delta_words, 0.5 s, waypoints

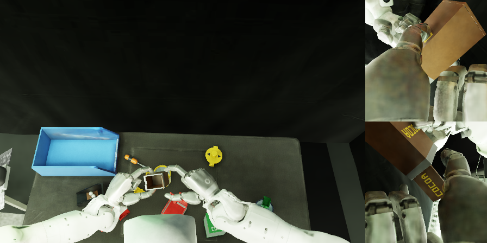R -33 1025 308, -86 48 16, 1 34 -94, 72, tips -63 -53 199, -62 -138 198, -28 -80 96, -7 -84 89, 10 -90 78. L -100 1079 329, 92 28 26, -15 -37 92, 48, tips -48 66 197, -47 124 198, -26 77 97, -6 78 93, 13 85 83. Camera 1311, 1 88 47, 100 -1 0

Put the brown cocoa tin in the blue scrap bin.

R right 139 down 10 away 45 tipnear 8 cw 2 tipright 25 open 2t500500500i500500500 L left 134 up 8 away 58 tipnear 8 ccw 4 tipleft 30 close 14t500500500i500500500
